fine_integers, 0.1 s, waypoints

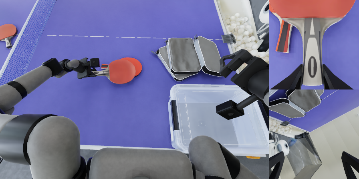R 273 -251 452, 79 0 -62, 31 87 40, 89. L 462 262 90, 21 -45 -87, -98 -15 -16, 30. Camera 49 12 775, 42 2 -91, 4 -100 0
27343,-25111,45172,5820,21730,2888,8940,46151,26153,8974,21269,-19073,6986,2984

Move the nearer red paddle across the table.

27343,-25111,45171,5820,21730,2888,8922,43425,25564,9199,20734,-19311,6758,0
